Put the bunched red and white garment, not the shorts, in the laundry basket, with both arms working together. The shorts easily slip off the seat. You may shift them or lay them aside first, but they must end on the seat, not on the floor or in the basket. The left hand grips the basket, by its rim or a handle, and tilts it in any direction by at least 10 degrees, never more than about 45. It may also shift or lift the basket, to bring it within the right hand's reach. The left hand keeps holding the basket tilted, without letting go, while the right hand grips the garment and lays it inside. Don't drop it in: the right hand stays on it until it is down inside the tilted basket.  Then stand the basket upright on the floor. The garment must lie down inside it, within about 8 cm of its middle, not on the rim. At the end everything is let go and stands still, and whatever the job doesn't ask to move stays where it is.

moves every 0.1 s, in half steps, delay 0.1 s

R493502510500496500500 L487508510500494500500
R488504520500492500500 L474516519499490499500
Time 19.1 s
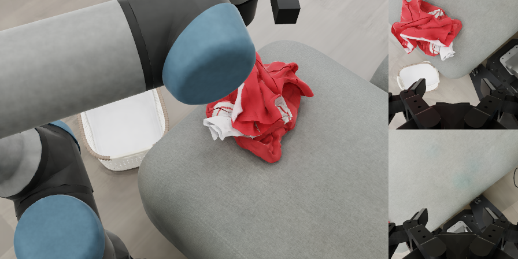C561 R599633264499600502512502401085 L508634347498600501508501400085

R472508543500484500500 L444536540497476497500
R461512566500476500500 L417554558497464497500
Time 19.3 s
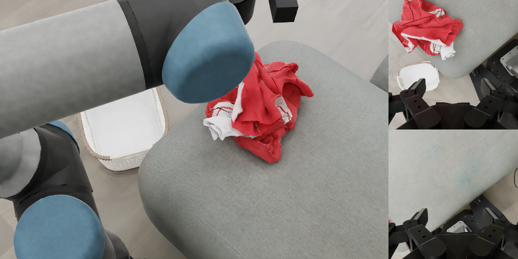C561 R598633265499600502513502401085 L507635349499600501510501400085

R442518595500464500500 L385576580496452496500
R427522617500456500500 L361590598494442494500
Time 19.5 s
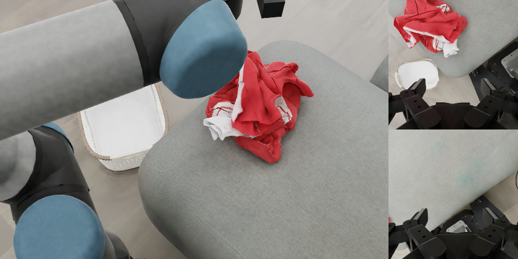C561 R595634270499600502519502402085 L502638353500600500518500402085

R416524634499448499500 L344602609496434493500
R408526644499444499500 L335610614494430491500
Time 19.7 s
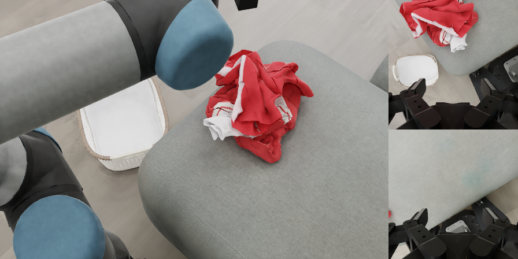C561 R591635277499600502528502404085 L493643359501600499530499405085

R404528651499442499500 L330616614494426491500
R401528654499442499500 L328620616493426493500
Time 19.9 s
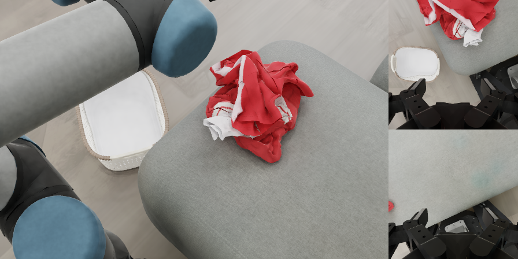C561 R584637288499600501542501409085 L481651368504600499548497412085

R400530655500440500500 L328628613493424493500
R400530655500440500500 L331632610493422493500
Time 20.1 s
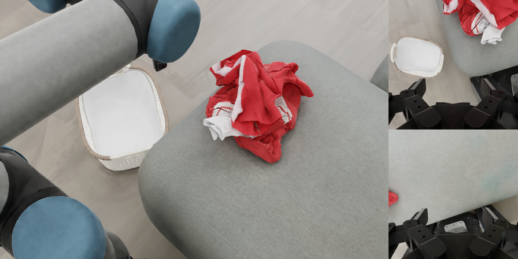C561 R580638295499600501550501414085 L474656374505600498558496418085

R400530655500440500500 L334640607493422493500
R400530655500440500500 L337646605493422493500
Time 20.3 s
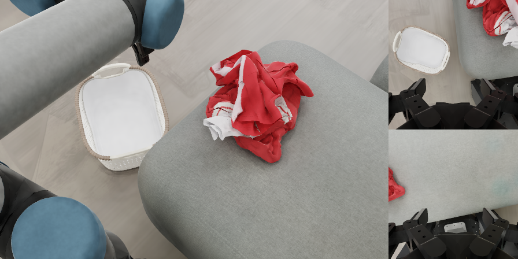C561 R574640305499600501561501421085 L464664381507600498570494429085

R400530655499440499500 L341654600493428493500
R400530655499440499500 L345660596493432493500
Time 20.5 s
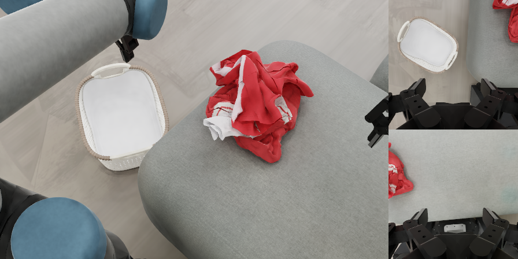C561 R567642317499600501572501431085 L452675389509600498582491444085

R400532655499440499500 L353668592493434493500
R400532655499440499500 L358672589494436491500
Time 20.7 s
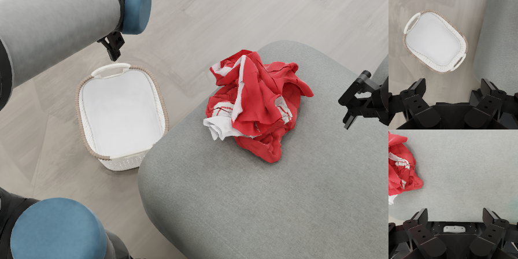C561 R563643324499600500579501438085 L445682394511599498588490453085

R400532655500440500500 L364680584494436491500
R400532655500440500500 L370686581494436491500
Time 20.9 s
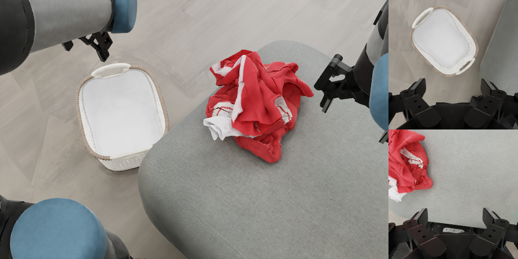C561 R555645335499600500587501451085 L435695401513599499594487468085

R401532654500440500500 L374692577494436491500
R401532654499440499500 L377694574493436493500
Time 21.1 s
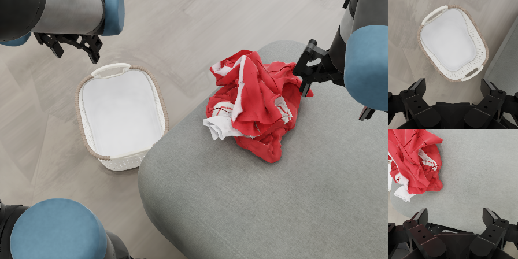C561 R551647342499600500591501460085 L430703405514599500597486478085

R405544644499438499500 L386700571493434493500
R413556634499438499500 L393704567493434493500
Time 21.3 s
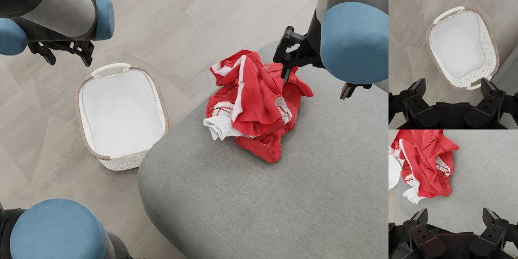C561 R545648352500600500596500471085 L422715410516599501598484491085

R427578609499452499500 L416706556494446494500
R440596588500466500500 L437706547496458496500
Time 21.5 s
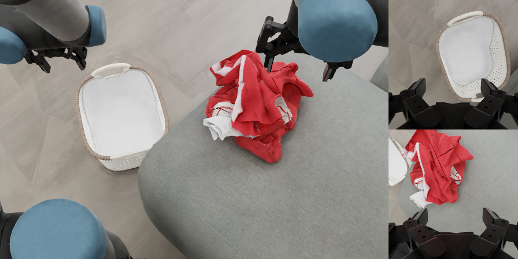C561 R539653361500600500599500486085 L415730415517598502598483507085

R458602560500480500500 L464688532497472497500
R471602539500488500500 L485670520499484499500
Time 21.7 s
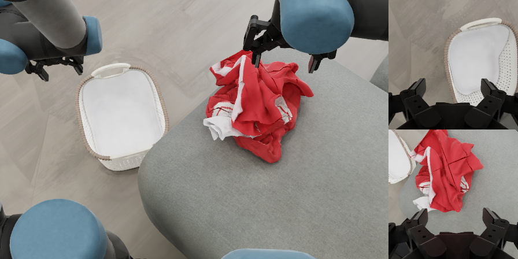C561 R537658365500600500599500490085 L413739417518598503598482513085

R483586522500494500500 L497632508499490499500
R488570511 L504602501
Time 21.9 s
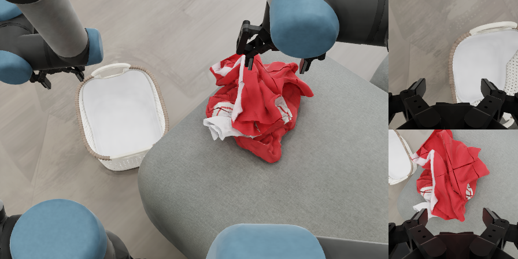C561 R536663367500600501600500492085 L412748419518598503597482516085

R493550504 L504568499
R494532500 L504542496
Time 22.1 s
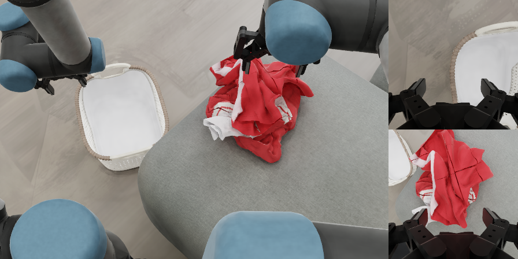C561 R536667368500600501600500492085 L412754419518598503597482517085

R497522497 L504524496
R496514496 L504514496
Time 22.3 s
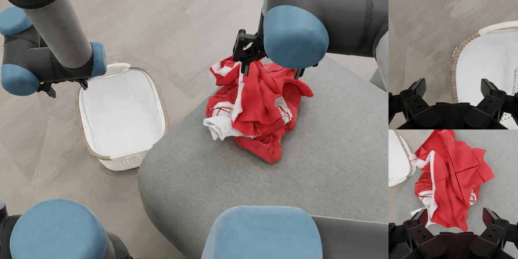C561 R535668368500600501600500492085 L412756419518598503597482517085

R496512496 L504508496
R496510496 L503506497
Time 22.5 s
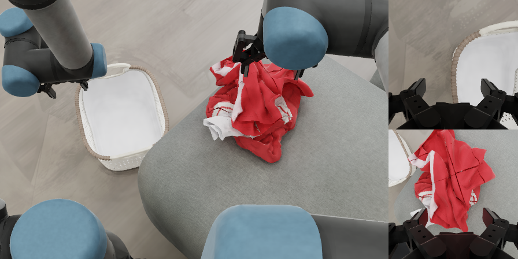C561 R535668368500600501600500492085 L412756419518598503597482517085

R496508496 L503504497
R497506497 L503504497
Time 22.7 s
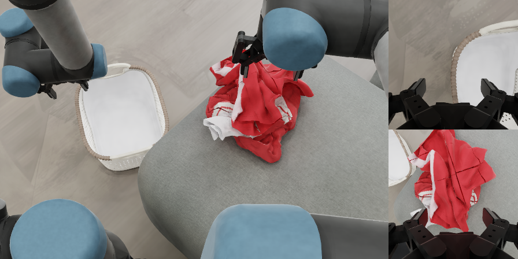C561 R535669368500600501600500492085 L412756418518598503597482517085

R500504497
hold
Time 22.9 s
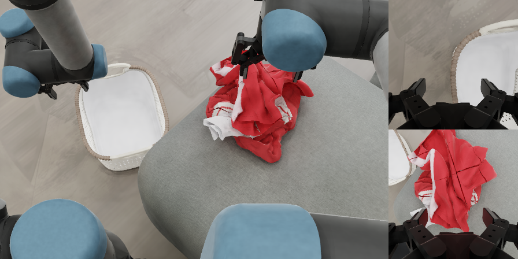C561 R535669368500600500600500492085 L413757418518598503597482517085

hold
hold
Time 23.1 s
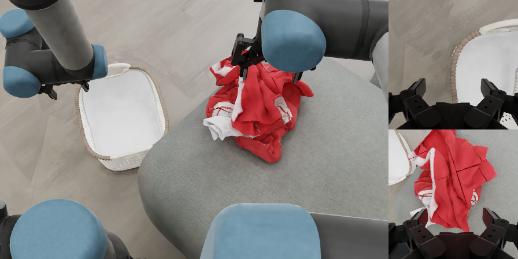C561 R535670368500600500600500493085 L413757418518598503597482517085

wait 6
R501514504 L501516504500504500493
R501532507 L501534510500508500493
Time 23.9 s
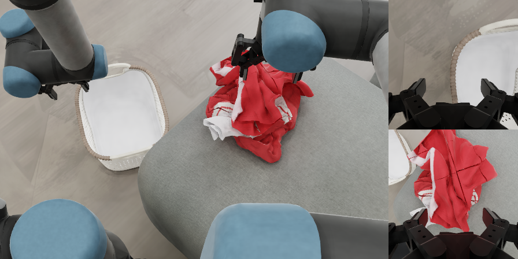C561 R535670368500600500600500493085 L413757418518598503597482517085

R503556509 L505550511500508500493
R503574509499502501500 L508562511500506500490
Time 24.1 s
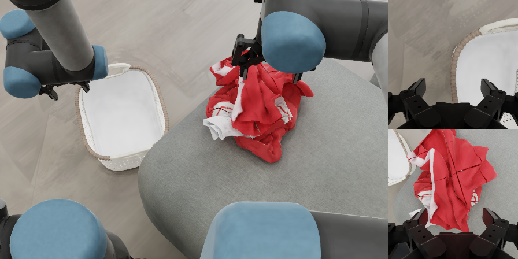C561 R535671368500600500600500493085 L413759419518598502597482516080

R503578506 L508562509
R501574504 L510558507
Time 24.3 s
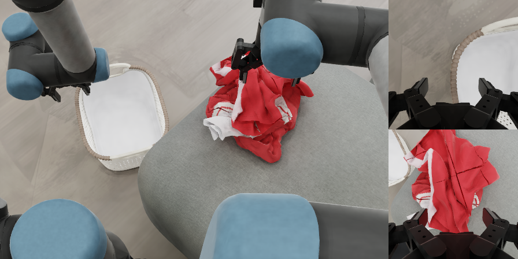C561 R535677369500600500600500492085 L413764419518598502597482515077

R500568500 L510554504
R500564500 L510550504
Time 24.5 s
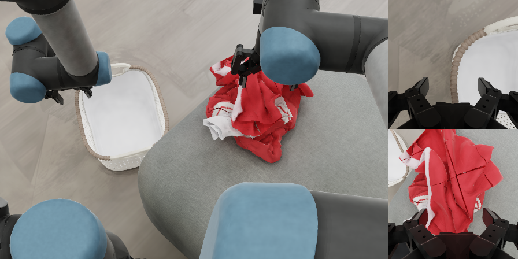C561 R535681369500600500600500492085 L414767419518598502597482514075

R499556499 L508546503
R499552499 L508542503
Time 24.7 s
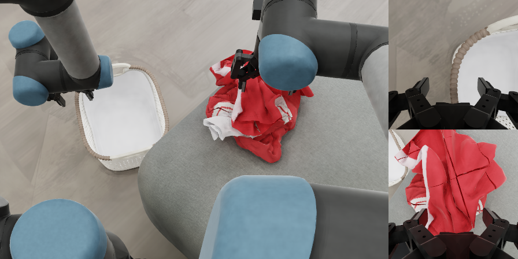C561 R535683369500600500600500492085 L414769419518598502597482514075

R500538497499500499460 L506532503501502501460
R500528497499500499460 L504522504501502501460
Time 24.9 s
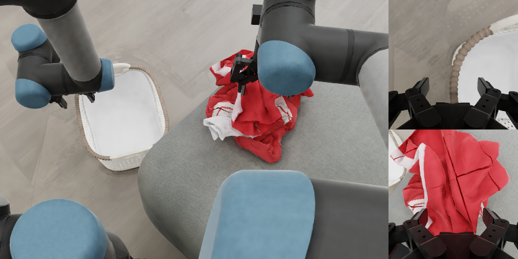C561 R535686369500600500600500492085 L415771419518598502597482514075

R500518497499500499460 L503512503500500500460
R499512499 L500506503
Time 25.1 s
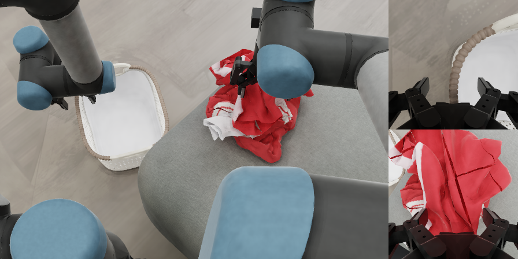C561 R536687369500600500600500492074 L415773420518598502597482514064

R497508497500500500460 L500504503500500500460
R499508496497500500460 L500502503500500500460
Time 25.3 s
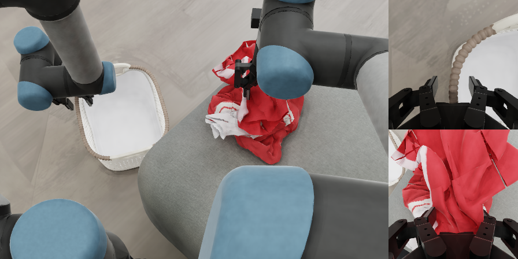C561 R536687370500600501600500492052 L415773420518598502597482514035

R499508496497500500460 L501502501500500500465
R497508494497500500460 L500502500500500500465
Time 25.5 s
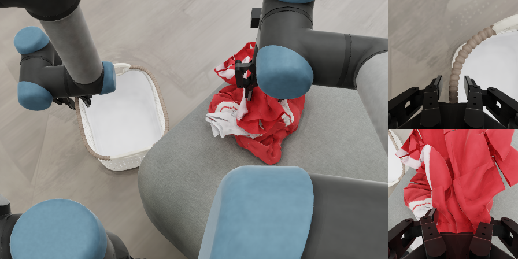C561 R536687370500600501600500492052 L415773420518598502597482514028

R499508496497500500460 L500500500500500500472
R499508496 L500500500500500500485
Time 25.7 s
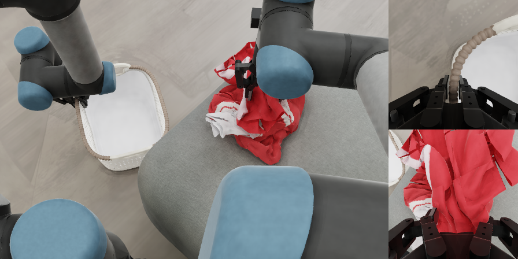C561 R536687369500600500600500492051 L415773420518598502597482514007

R499508496 L500500500500500500493
R499508496 L500498500500500500493
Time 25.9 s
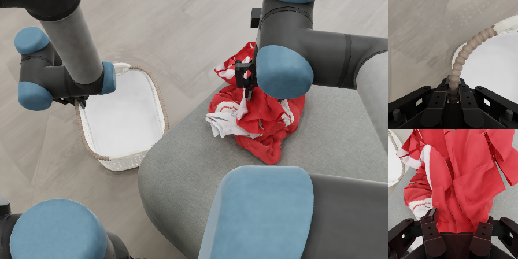C561 R536687369500600500600500492051 L415773420518598502597482514007

R499508496 L500498500500500500493
R499508496
R499508496
R499508496
R499508496
R499490496504500501490 L500486500
R499474499510500502490 L500472500
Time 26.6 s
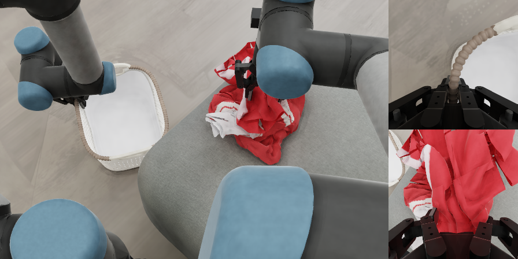C561 R536687369500600500600500492051 L415773420518598502597482514007

R501438499521500502490 L500442500
R504406501531500503490 L500416503
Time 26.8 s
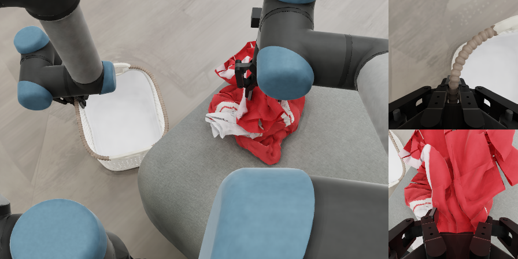C561 R536684369499600504600501492050 L415770420518598502597482514007

R508380500538500505490 L500396503
R510362499541500505490 L500382503
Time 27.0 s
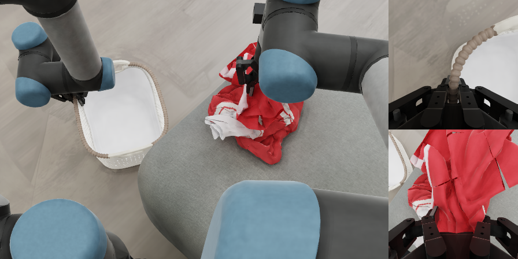C561 R536677370498599512600502492049 L415765420518598502597482514007

R511366495538500505490 L500386503
R511374492534500503490 L500396500
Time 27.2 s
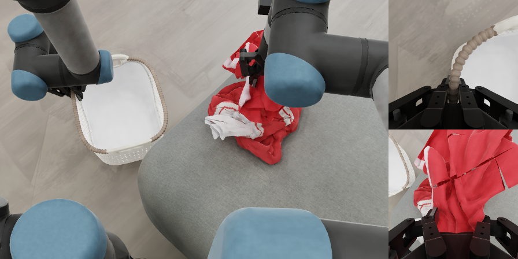C561 R537671370498598518600504492049 L415759420518598502597482514007

R511398492525500503490 L500416500
R509420492520500503490 L500436500
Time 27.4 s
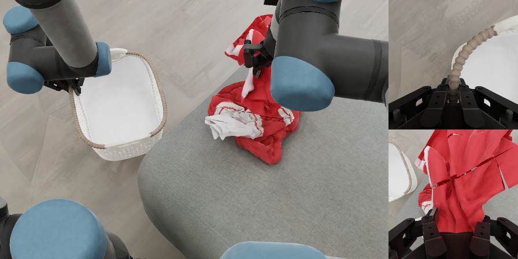C561 R537664369497597525600505493049 L415753420518598502597482514007

R507446493513500502490 L500456500
R504466496507500502490 L501472501
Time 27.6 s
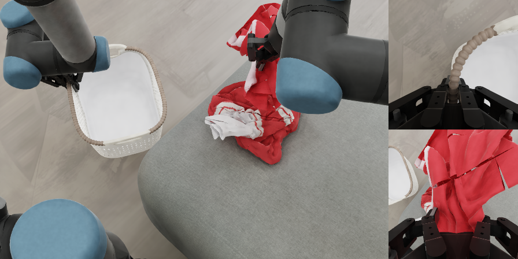C561 R538660369496596528600506493049 L415750420518598502597482514007

R501482496 L500484503
R500490497 L500490503
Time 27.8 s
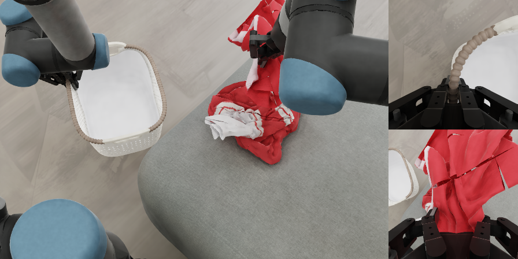C561 R538658369496595530600506493049 L415749420518598502597482514007

R500494497 L500494503
R499496499 L499496501
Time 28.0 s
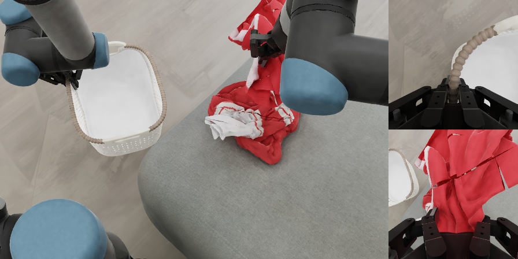C561 R538658369496595530600506493049 L415749420518598502597482514007

L499496501
hold
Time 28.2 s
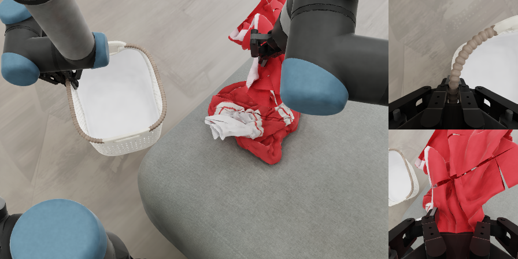C561 R538657368496595530600506493049 L415748420518598502597482514007

hold
hold
